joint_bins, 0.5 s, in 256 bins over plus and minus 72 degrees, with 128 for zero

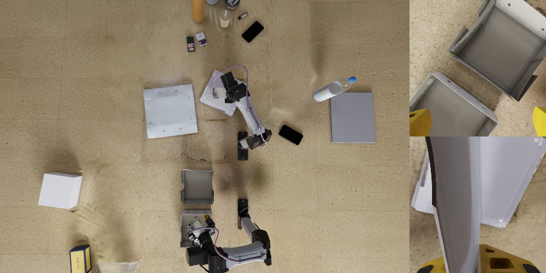R joints -63 91 96 -80 7 -63, 127 -526 233, 0 -28 -96, -1 -96 28, 1. L joints 3 85 101 -87 24 51, 291 178 290, 31 -39 -87, -79 -61 0, 78. Camera 264 -196 1237, 0 -8 -100, -100 -1 0

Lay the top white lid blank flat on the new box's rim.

128 129 129 128 128 128 0 128 128 128 128 128 128 215
